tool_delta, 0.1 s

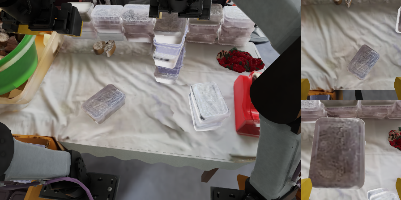R 63 287 485, 10 80 59, 99 0 -16, 93. L -235 252 387, 5 88 47, 99 1 -12, 93. Camera 566, -4 81 58, 100 5 0

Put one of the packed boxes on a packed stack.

R503491502498501500500
